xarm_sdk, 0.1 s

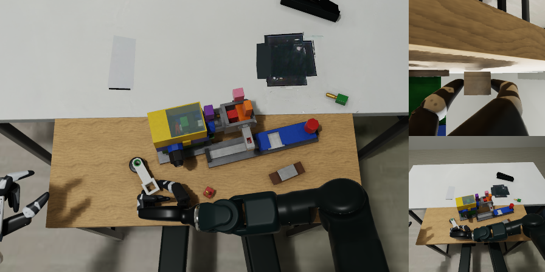R 356 167 21, 73 49 -48, -56 83 1, 31, tips 8 70 188, 24 122 187, 7 87 132, -14 98 127, -34 112 121. L 322 350 228, 56 -83 -1, 70 47 55, 41, tips 10 96 186, 0 142 196, 15 94 146, 37 102 140, 57 114 131. Camera 180 39 1017, 29 0 -96, 1 -100 0
right.set_servo_cartesian([355.7, 167.2, 21.0, 179.3, 61.3, -146.7])
right.set_gripper_position(272)
right.move_thumb(8.1, 70.4, 188.3)
right.move_index(24.0, 121.6, 186.5)
right.move_middle(7.1, 87.2, 131.7)
right.move_ring(-14.5, 98.1, 126.9)
right.move_little(-33.8, 112.1, 120.9)
left.set_servo_cartesian([322.3, 350.5, 228.4, 90.8, 57.0, 35.0])
left.set_gripper_position(353)
left.move_thumb(9.8, 96.2, 186.1)
left.move_index(-0.2, 142.0, 195.9)
left.move_middle(15.2, 94.1, 146.0)
left.move_ring(37.0, 101.9, 139.6)
left.move_little(57.1, 113.6, 131.4)

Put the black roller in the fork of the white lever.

right.set_servo_cartesian([356.9, 167.3, 17.3, 179.1, 61.4, -146.8])
right.set_gripper_position(0)
right.move_thumb(8.2, 70.3, 188.3)
right.move_index(24.0, 121.4, 186.5)
right.move_ring(-14.4, 98.2, 126.8)
left.set_gripper_position(403)
left.move_thumb(9.8, 96.5, 185.9)
left.move_index(-0.1, 141.2, 195.9)
